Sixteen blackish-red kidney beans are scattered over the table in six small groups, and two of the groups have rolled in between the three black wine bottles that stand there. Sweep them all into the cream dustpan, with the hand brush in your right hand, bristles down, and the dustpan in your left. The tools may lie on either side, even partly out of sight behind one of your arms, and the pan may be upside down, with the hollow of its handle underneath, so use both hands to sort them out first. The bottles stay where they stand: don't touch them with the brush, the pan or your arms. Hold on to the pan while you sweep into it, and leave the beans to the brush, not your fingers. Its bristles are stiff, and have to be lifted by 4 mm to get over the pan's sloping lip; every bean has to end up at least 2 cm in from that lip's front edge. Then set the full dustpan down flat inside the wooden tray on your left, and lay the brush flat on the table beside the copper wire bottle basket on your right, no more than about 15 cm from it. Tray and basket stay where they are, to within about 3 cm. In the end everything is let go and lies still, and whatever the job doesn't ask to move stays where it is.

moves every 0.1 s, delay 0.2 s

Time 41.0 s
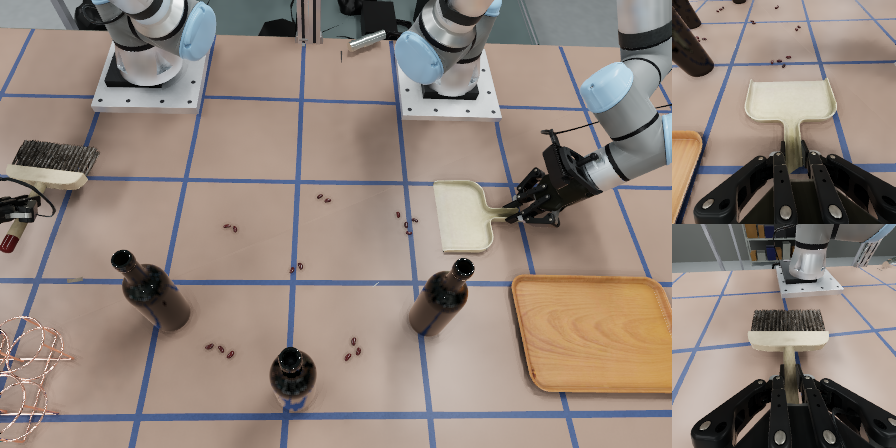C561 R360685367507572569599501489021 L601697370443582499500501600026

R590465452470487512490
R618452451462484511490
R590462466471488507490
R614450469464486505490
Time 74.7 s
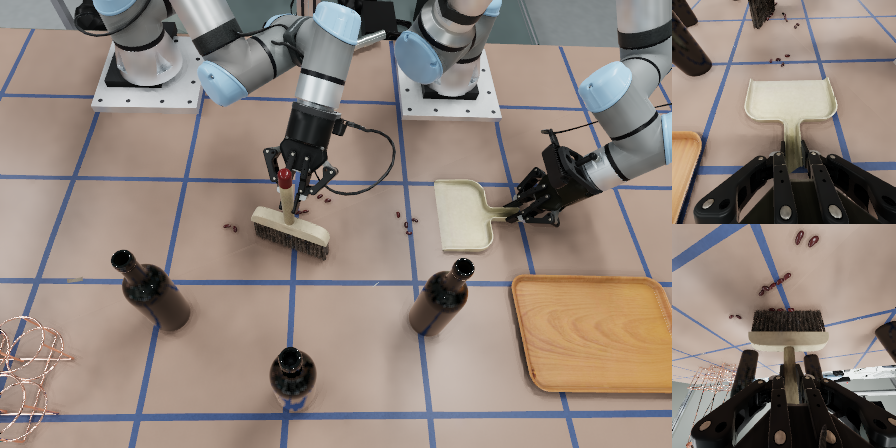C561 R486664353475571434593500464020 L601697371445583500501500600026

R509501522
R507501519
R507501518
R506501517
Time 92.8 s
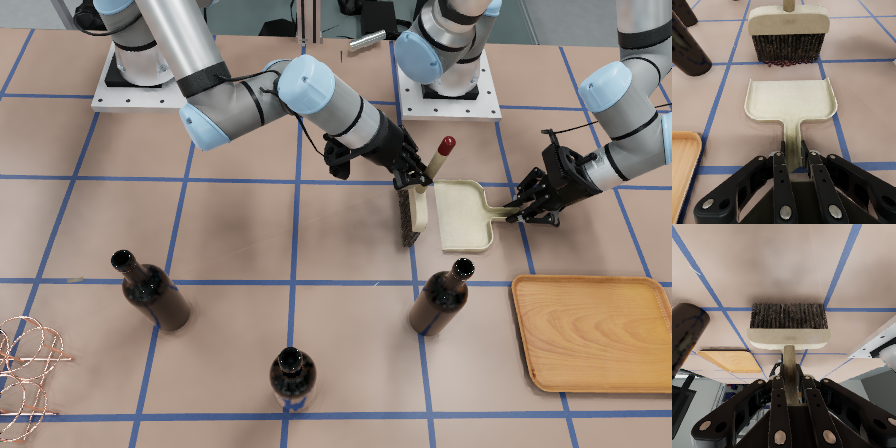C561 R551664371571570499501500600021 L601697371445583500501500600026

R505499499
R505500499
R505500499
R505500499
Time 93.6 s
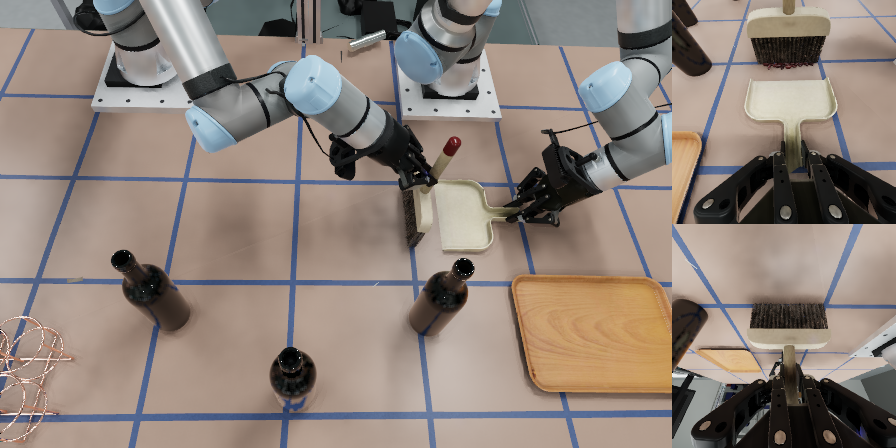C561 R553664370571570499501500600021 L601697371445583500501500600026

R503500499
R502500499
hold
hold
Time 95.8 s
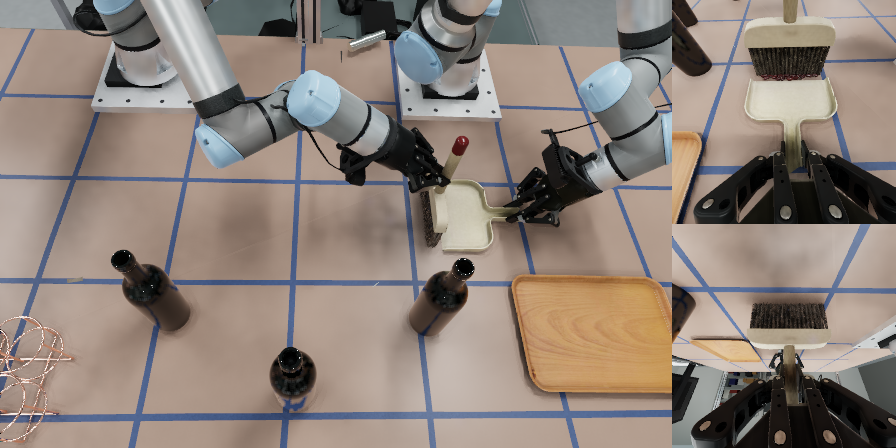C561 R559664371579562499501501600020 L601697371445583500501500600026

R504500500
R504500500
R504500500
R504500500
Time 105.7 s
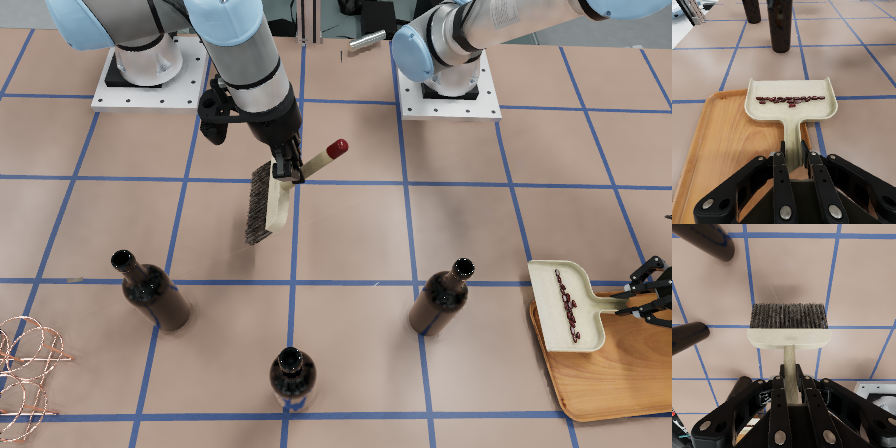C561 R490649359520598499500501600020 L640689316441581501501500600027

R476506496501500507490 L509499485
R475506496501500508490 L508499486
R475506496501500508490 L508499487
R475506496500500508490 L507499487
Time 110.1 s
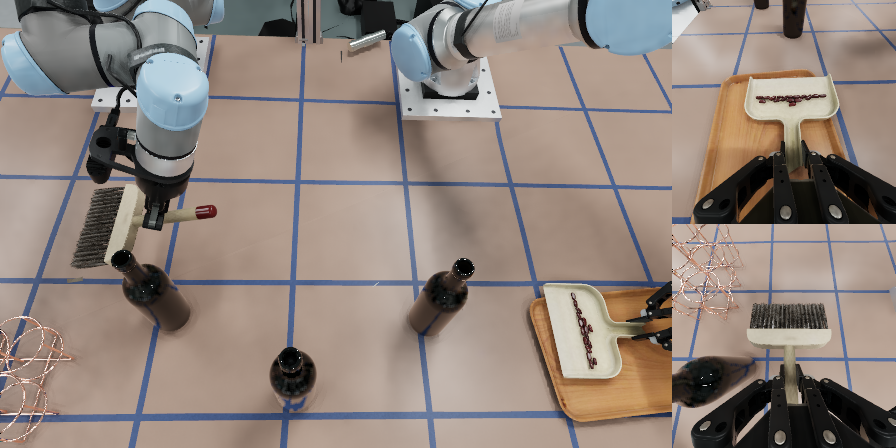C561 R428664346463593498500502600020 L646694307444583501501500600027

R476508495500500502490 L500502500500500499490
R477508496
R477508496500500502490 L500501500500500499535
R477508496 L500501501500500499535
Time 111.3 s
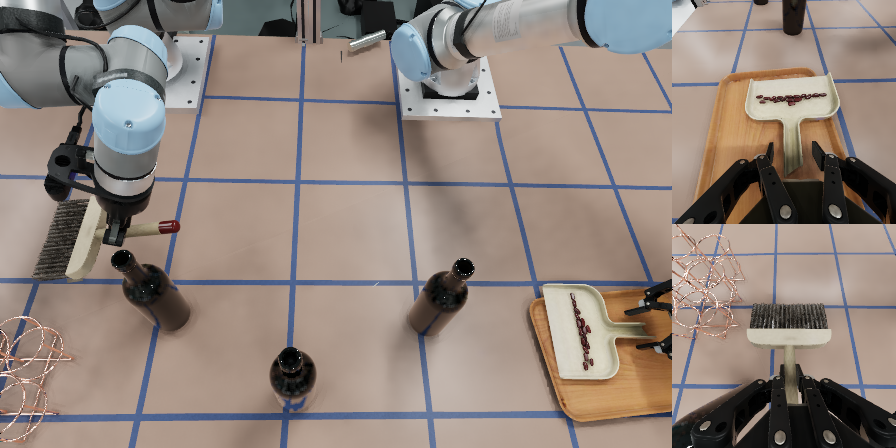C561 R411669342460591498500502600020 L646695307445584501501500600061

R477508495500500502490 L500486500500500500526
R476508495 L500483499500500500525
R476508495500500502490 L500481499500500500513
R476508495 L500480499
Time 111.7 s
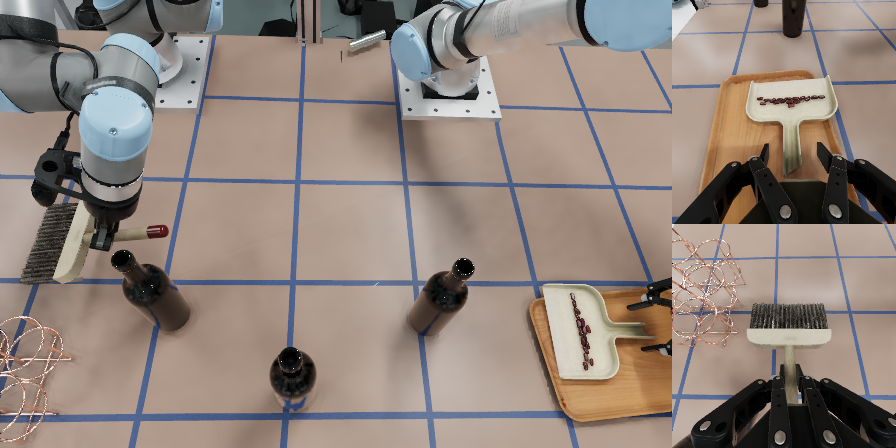C561 R406671340458591498500502600020 L646692307445584501501500600087

R476508495501500502490 L501480499
R477508496 L501481499
R477508496501500502490 L500481499
R477508496 L500481500
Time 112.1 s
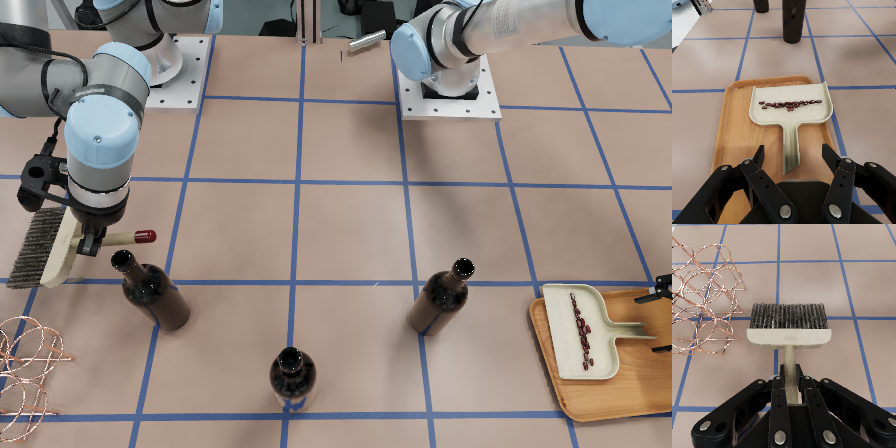C561 R400673339457590498500502600020 L646687307445584501501500600087

R477508495500500502490 L500481500
R476508495 L500481500
R476508495500500502490 L500480500
R476508495 L501480499
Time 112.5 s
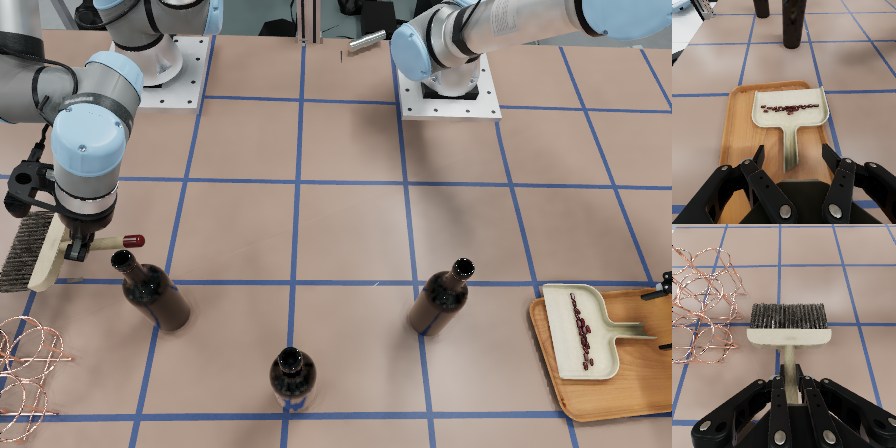C561 R395674337456590498500502600020 L646683307445584501501500600087

R476509495500500502490 L501480499
R477508496 L501481499
R477508496500500502490 L501486499
R477508496 L500491500
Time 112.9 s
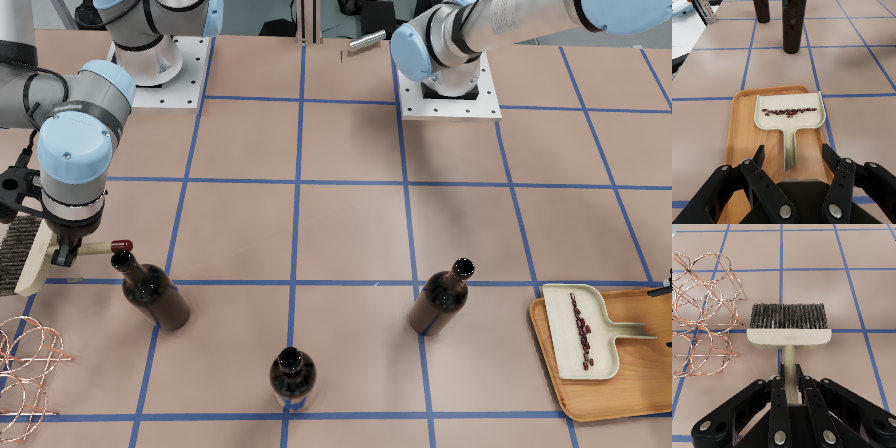C561 R390676336455589498500502600020 L646678307445584501501500600087

R477508496501500502490 L500495500
R476508496 L500497500
R476508495
R476508495500500502490
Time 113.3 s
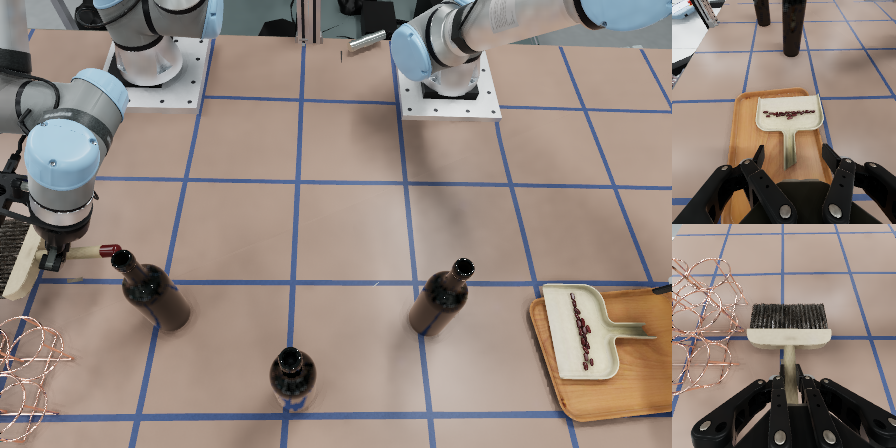C561 R385677335454589498500502600020 L646676307445584501501500600087

R476508494
R477507494
R483512496
R488516498
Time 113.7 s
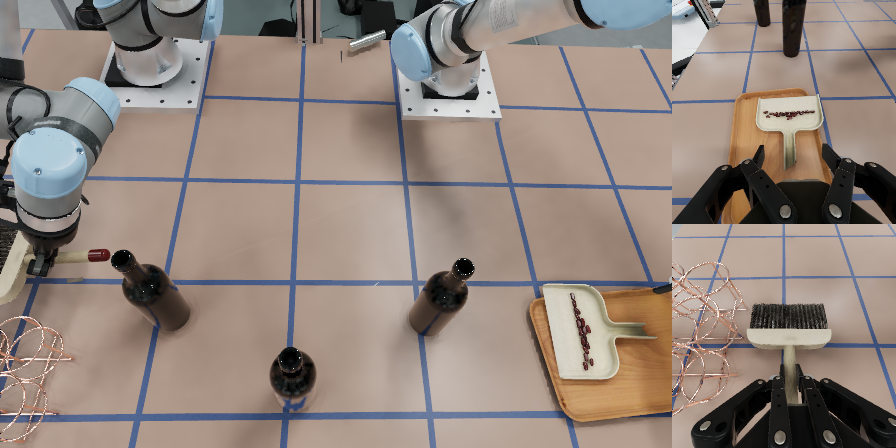C561 R379679333453588498500502600020 L646676307445584501501500600087

R493520499
R496523500
R498525500
R499525500
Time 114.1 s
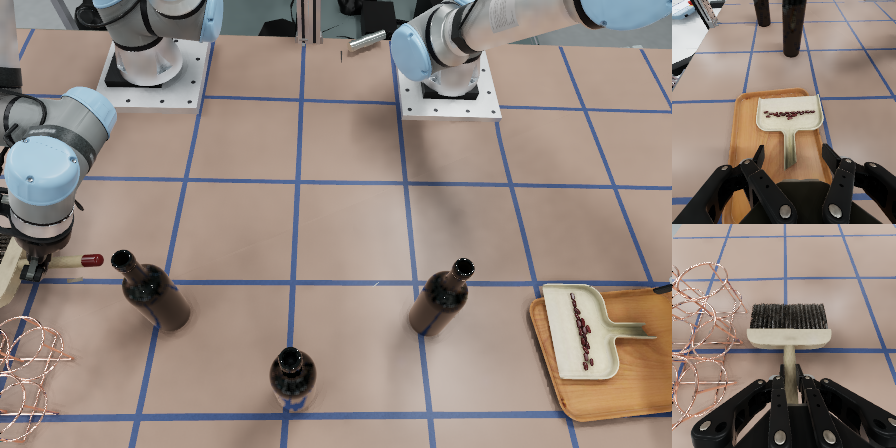C561 R376683332452588498500502600020 L646676307445584501501500600087

R499526501
R499526501
R499526501
R499522501
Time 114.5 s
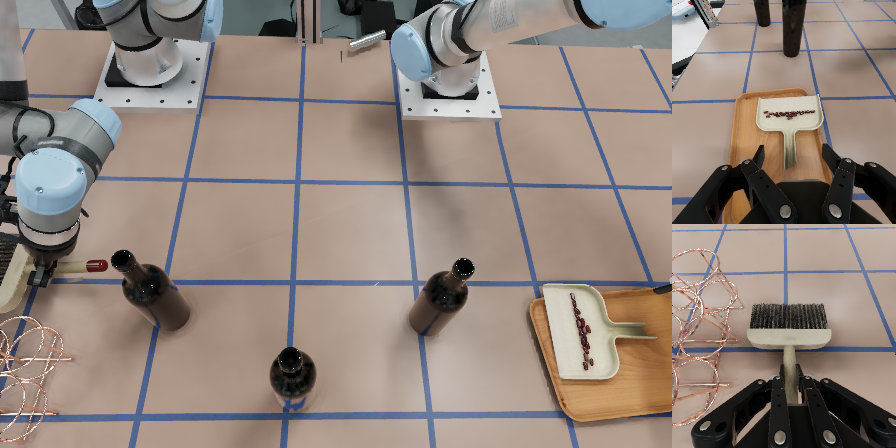C561 R376689332452588498500502600020 L646676307445584501501500600087

R500519500
R500515500
R500513501
R500509501501500501540
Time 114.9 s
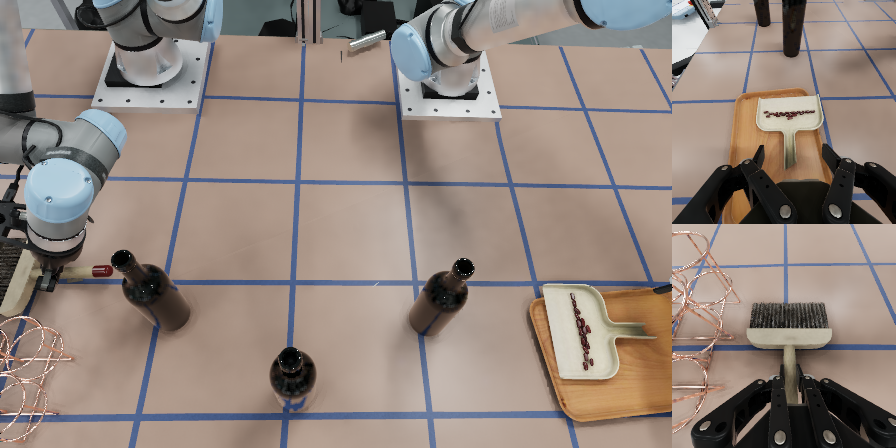C561 R376694332452588498500502600021 L646676307445584501501500600087

R500506501501500501540
R500498501501500501540
R500490500500500501540
R500484500500500500540
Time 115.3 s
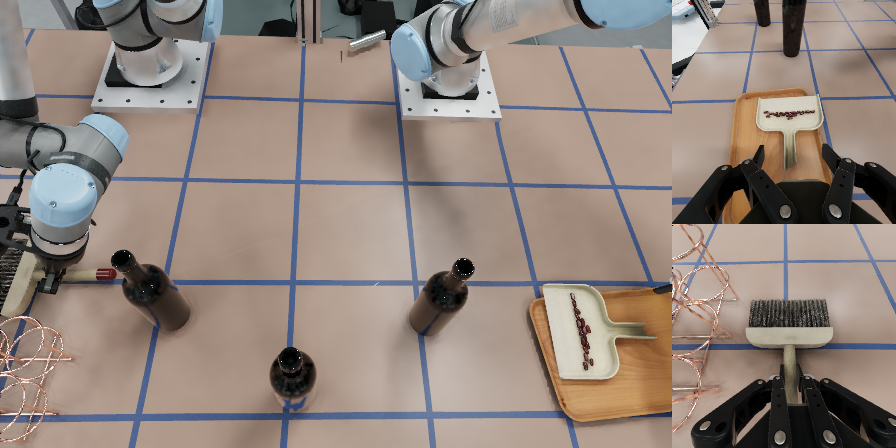C561 R376695332452588498500502600028 L646676307445584501501500600087

R500479499500500500540
R500477499500500500531
R500478499500500500528
R500479499500500500521
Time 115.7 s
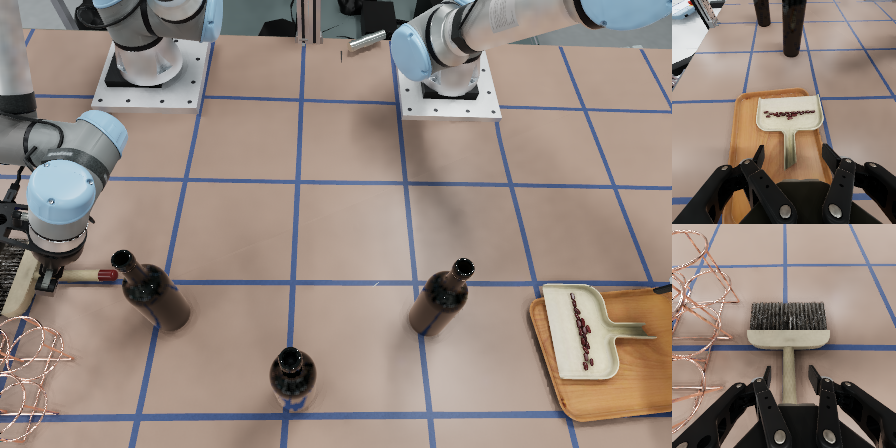C561 R376692333452588499500501600067 L646676307445584501501500600087

R500481499500500500508
R500482500
R500484500
R500485500
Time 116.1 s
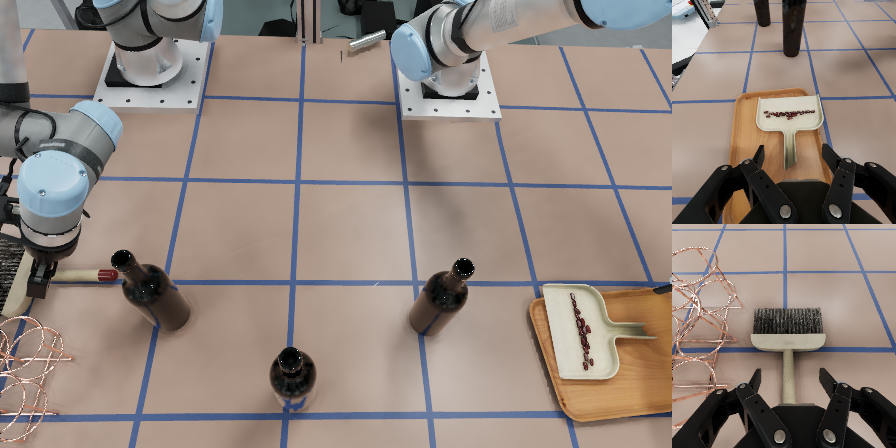C561 R376686333452588499500501600088 L646676307445584501501500600087

R500487499
R500488499
R500489499
R500490499
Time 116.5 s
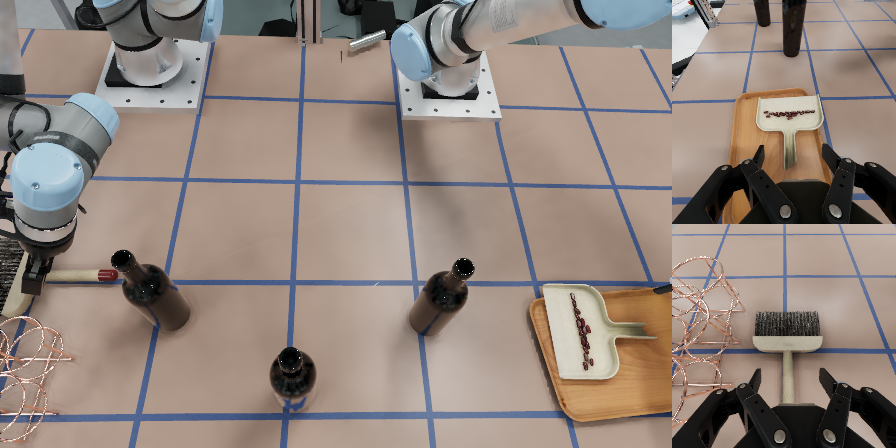C561 R376684333452588499500501600088 L646676307445584501501500600087

R500491499
R500492499
R500493499
R500493499
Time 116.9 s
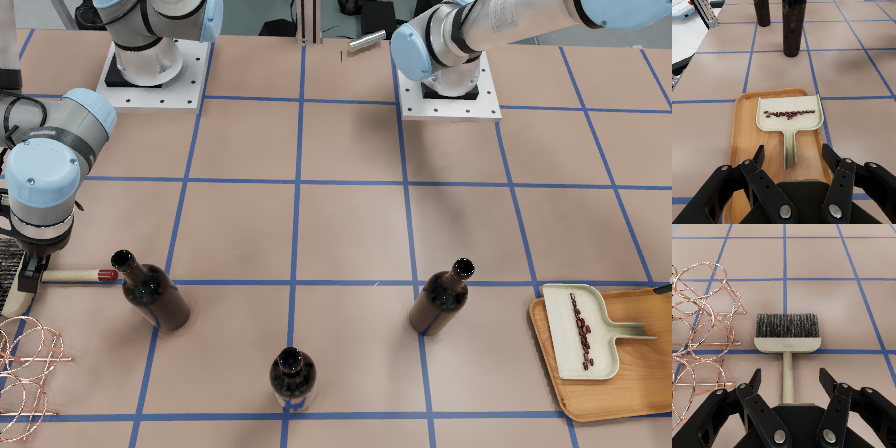C561 R376681333452588499500501600088 L646676307445584501501500600087

R500494500
R500494500
R500495500
R500495499
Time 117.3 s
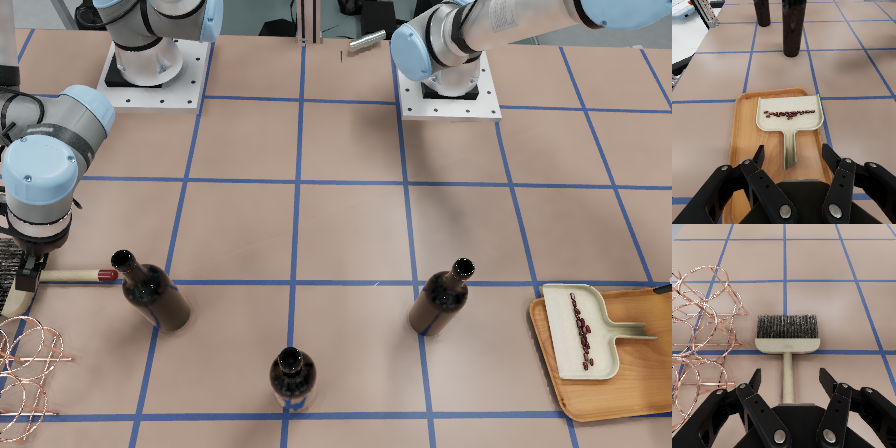C561 R376680333452588499500501600088 L646676307445584501501500600087

R500495499
R500495499
R500495499
R500495499
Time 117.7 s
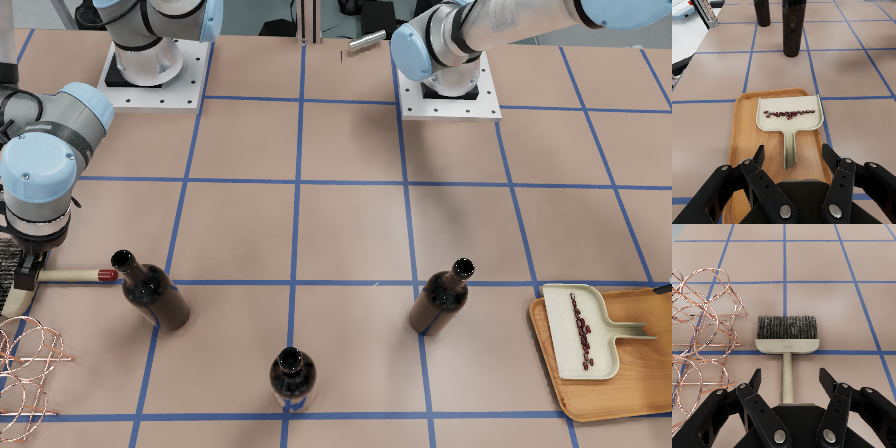C561 R376679333452588499500501600088 L646676307445584501501500600087

R500495499
R500495499
R500495499
R500496499
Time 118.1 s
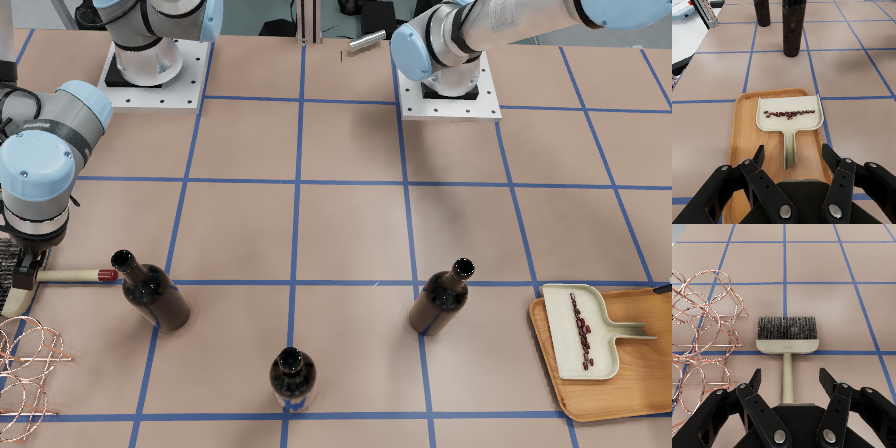C561 R376678333452588499500501600088 L646676307445584501501500600087

R500497500
hold
hold
hold
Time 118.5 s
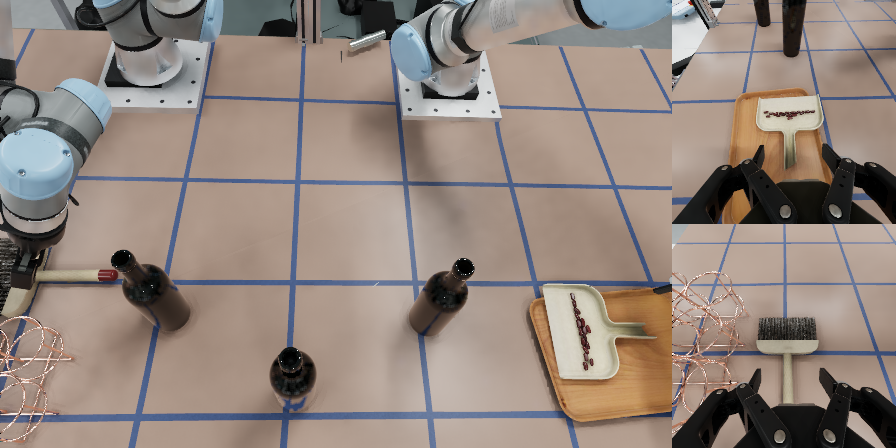C561 R376677333452588499500501600088 L646676307445584501501500600087

hold
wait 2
L500506500501500500468
L500512500502500500468
L499518500503500500468
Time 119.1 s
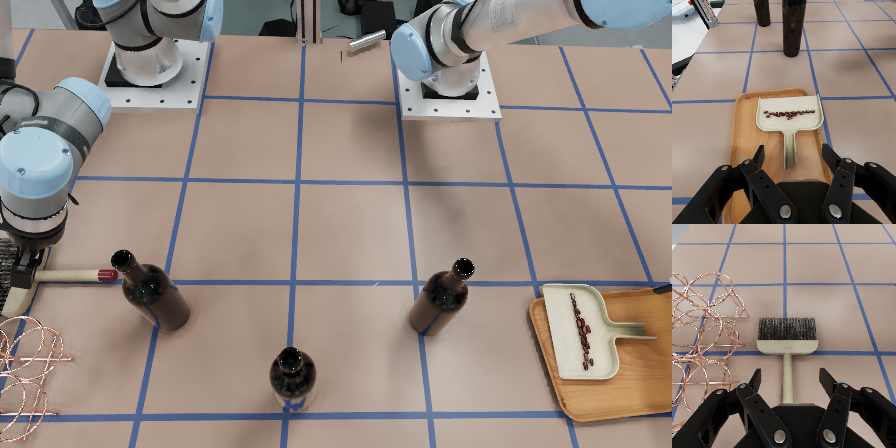C561 R376677333452588499500501600088 L646676307445584501501500600087

L499521499503500500490
L499520498503500500481
L499521498503500500495
L498521498503500500500
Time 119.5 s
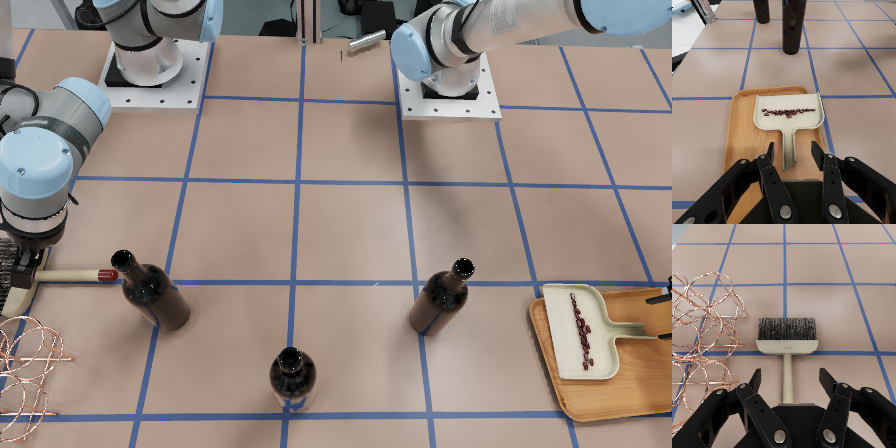C561 R376677333452588499500501600088 L646680307445583503501497600055

L498522499504500500500
L498523499504500500500
L498521499504500500500
L499519499502500500490
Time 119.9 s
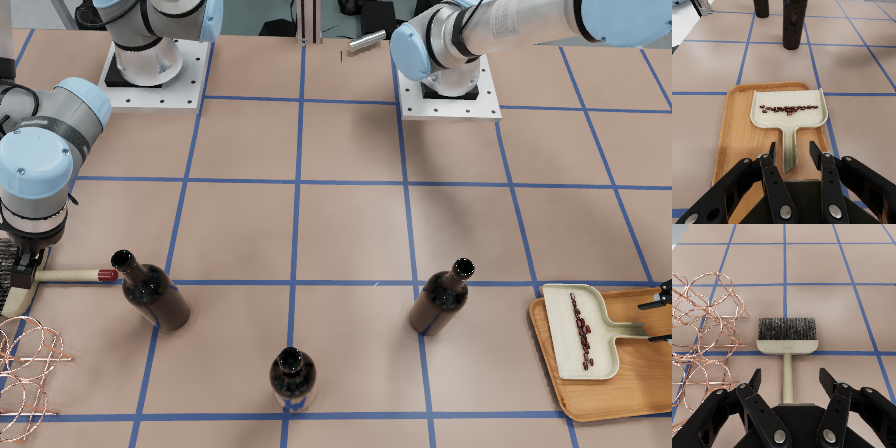C561 R376677333452588499500501600088 L645686307445583505501494600055

L499517498501500500490
L500516498501500499490
L500516499
L500512499500500500460
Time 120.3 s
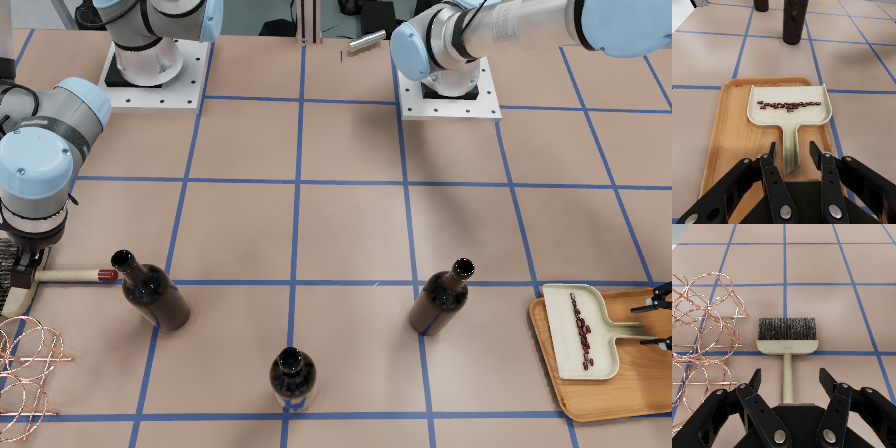C561 R376677333452588499500501600088 L645690307445583507501492600046

L499508500500500500460
L499505500500500500460
L499502500500500500460
L499501499500500500468
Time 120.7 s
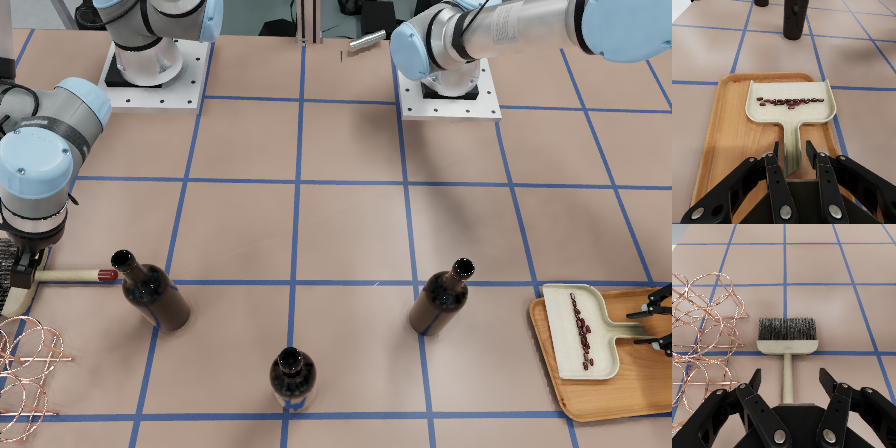C561 R376677333452588499500501600088 L645693307445583507501492600029

L500501499500500500473
L500501499500500500473
L500501499500500500473
L500500499
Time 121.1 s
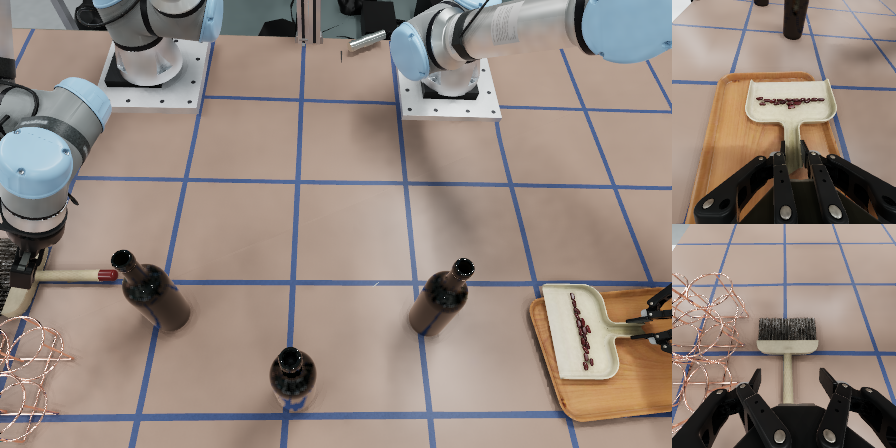C561 R376677333452588499500501600088 L645693307445583507501492600026

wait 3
L501496499497500502490
L502492498494500505490
L503491497493500506490
L505491498493500505490
L506491497494499504490
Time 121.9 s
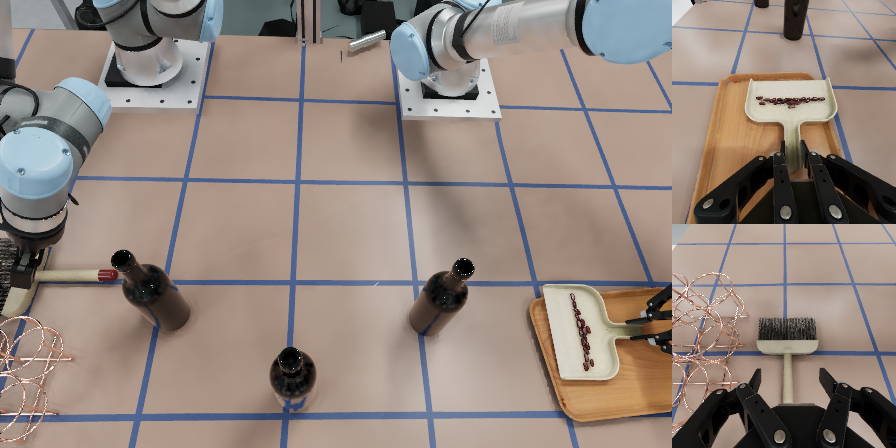C561 R376677333452588499500501600088 L645693307443582505501494600026

L506493497496499503490
L509495495497498502490
L510496494498497501490
L512497493499497501490
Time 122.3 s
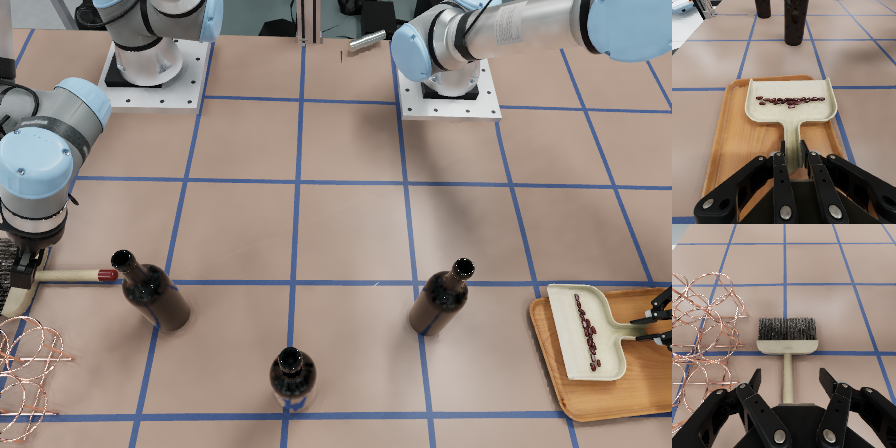C561 R376677333452588499500501600088 L646691306440580501501499600026

L512499493499496500490
L512499493500496500490
L511499494500497500490
L509499495
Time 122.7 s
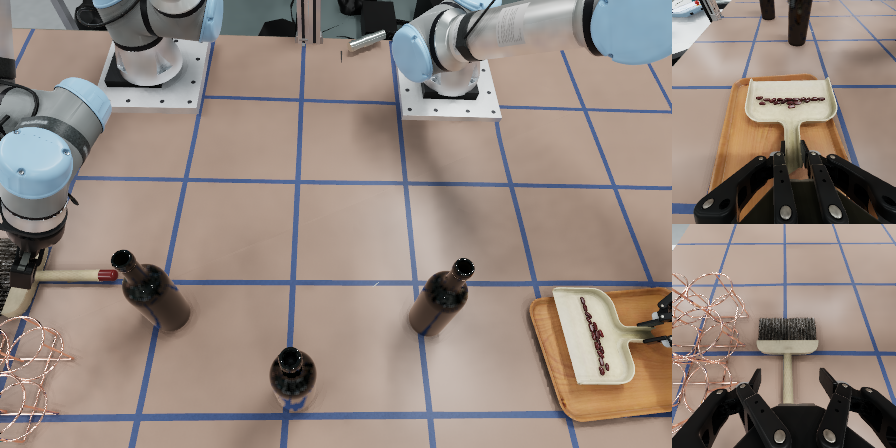C561 R376677333452588499500501600088 L649691304440580499498500600026

L508499495500498500490
L507499496
L507499496500498500490
L507499496
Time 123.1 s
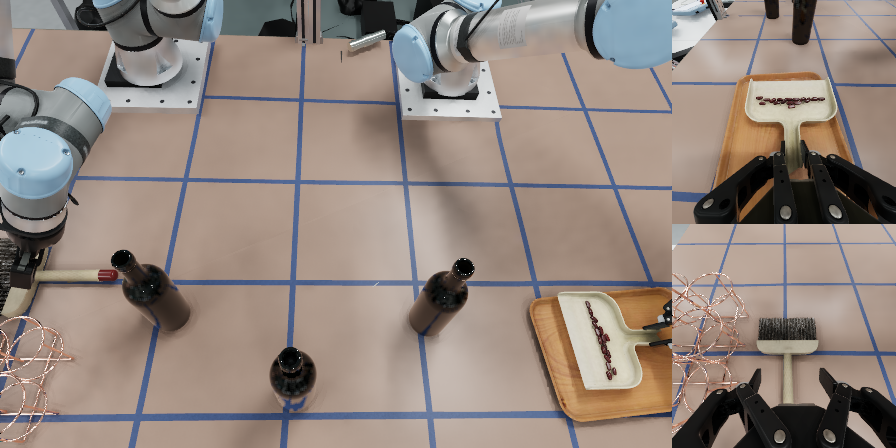C561 R376677333452588499500501600088 L651691303440580498496500600026

L507499496500498500490
L506499497
L506499497500498500490
L505499497
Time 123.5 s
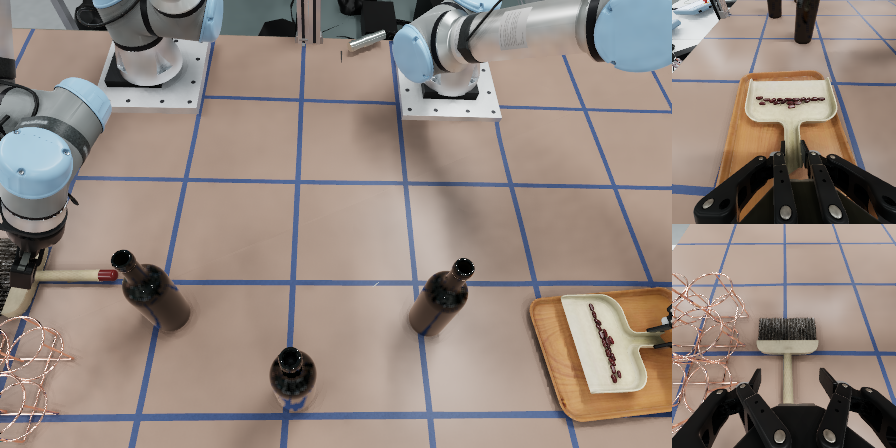C561 R376677333452588499500501600088 L653691302440580497495500600026

L505499498
L505499498500498500490
L505499498
L505499498
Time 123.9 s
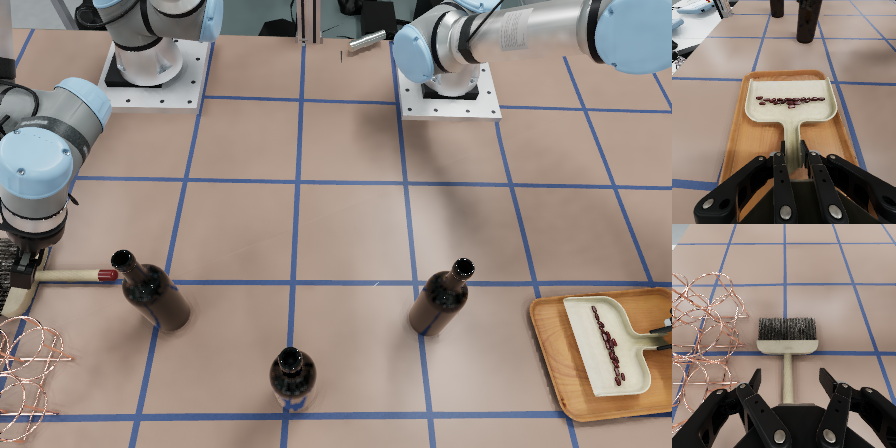C561 R376677333452588499500501600088 L654691301440580496494500600026

L505499498
L504499498
L504499498500499500490
L504499498
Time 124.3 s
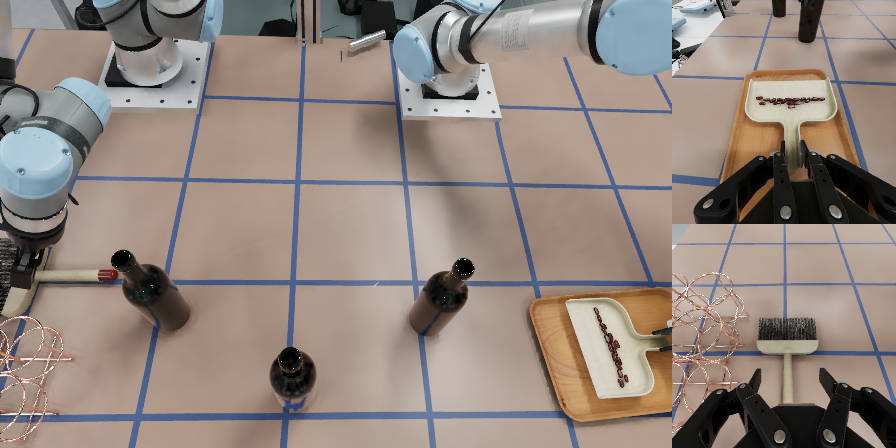C561 R376677333452588499500501600088 L655691301441580495493500600026

L504499498500498501490
L504499498
L503499499
L502499500
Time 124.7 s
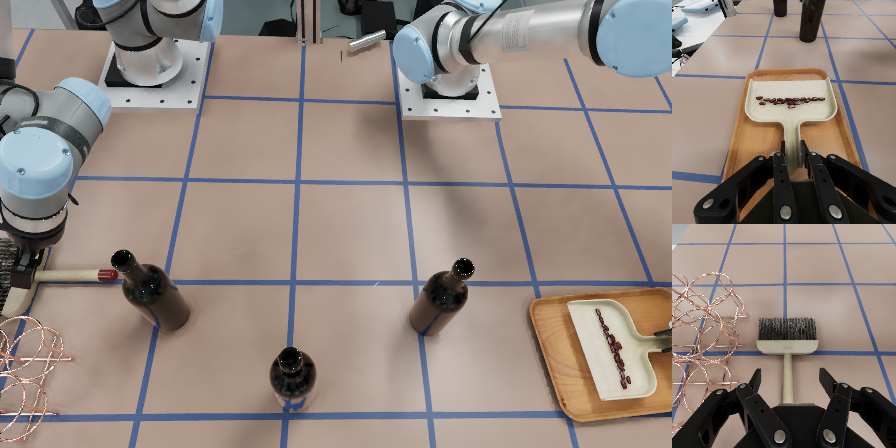C561 R376677333452588499500501600088 L655691300440580495492500600026

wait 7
L500504500
L501508500500500498490
L501510500
L501511500500500497490
L500511500500500497490
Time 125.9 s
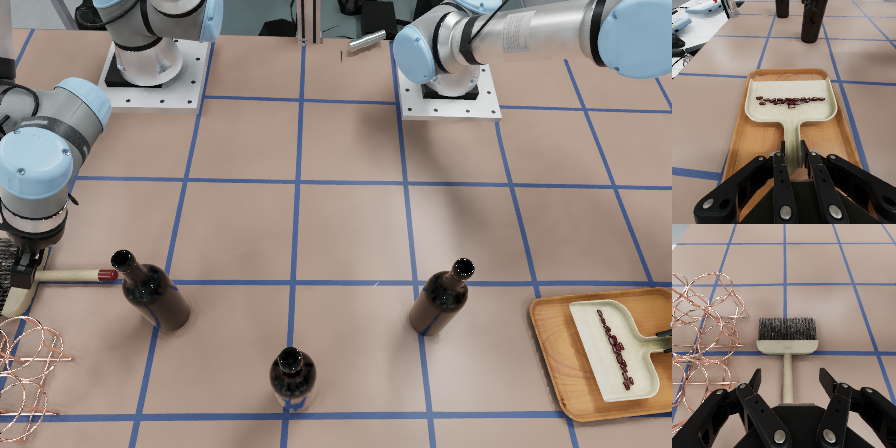C561 R376677333452588499500501600088 L656692300440580494491500600026

L500510500500500497490
L500507499500500497535
L500503499500500498535
L499485500500500499535
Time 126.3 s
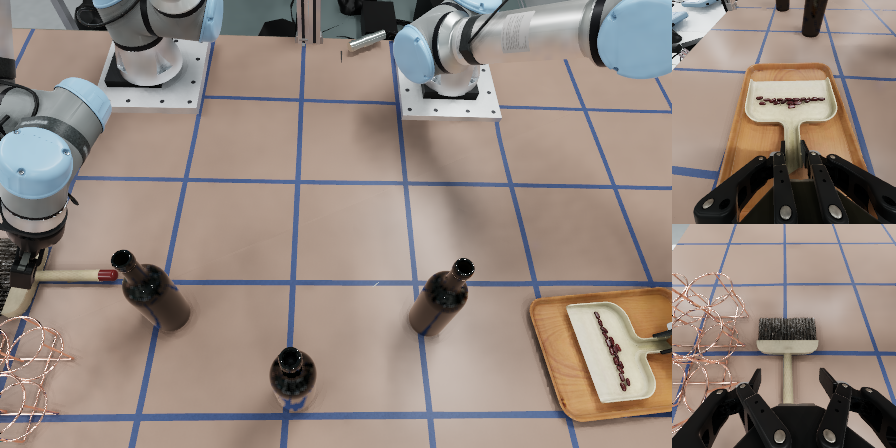C561 R376677333452588499500501600088 L656694300442581494490500600026

L499467500500500499535
L498463500500501499528
L497465500500501499514
L495473501500501498500
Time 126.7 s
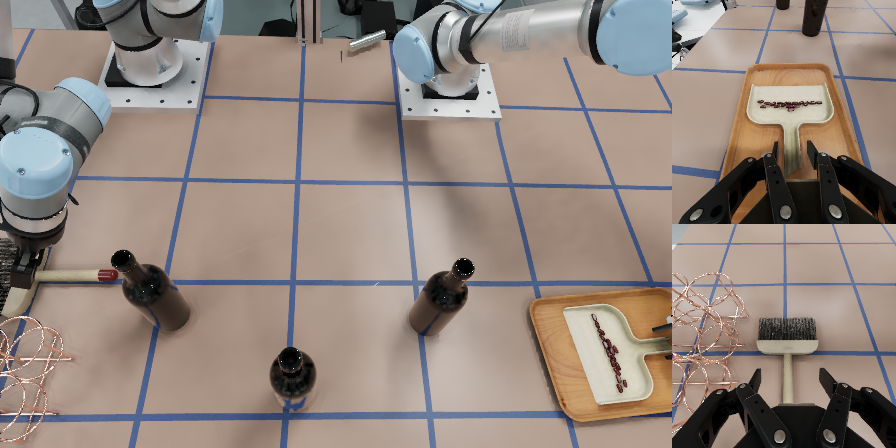C561 R376677333452588499500501600088 L656690301443582494490500600060

L493481502
L489487503500500495460
L484492505500500494460
L483495505500500493460
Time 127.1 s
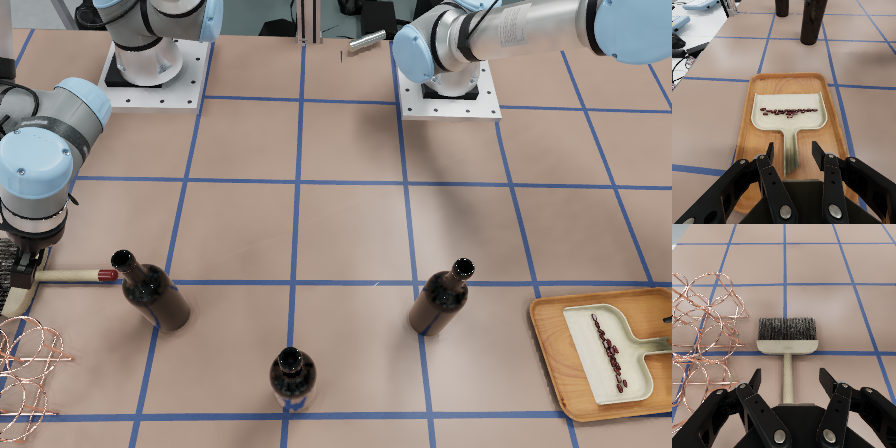C561 R376677333452588499500501600088 L655684301444583495491500600061

L481496506500500492490
L480498506500501492460
L478498507501501492466
L477499507501501491478
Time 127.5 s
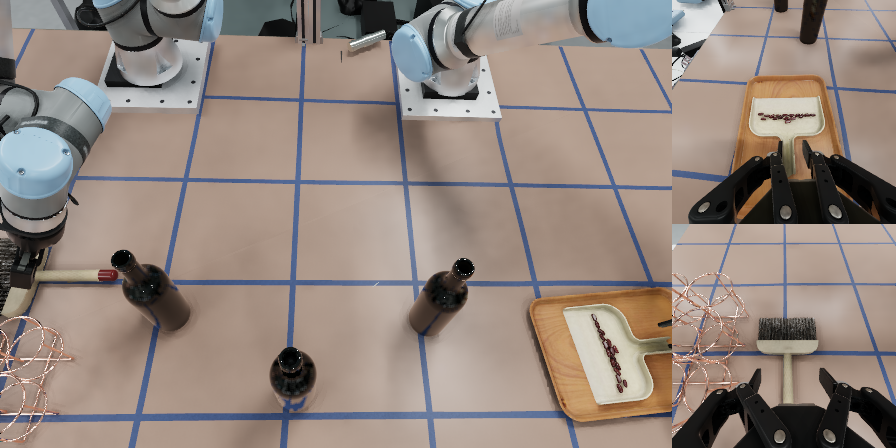C561 R376677333452588499500501600088 L651683302449586495491500600021

L477499507501501491478
L477499507500500491490
L477499507500500491500
L481499506500500493500
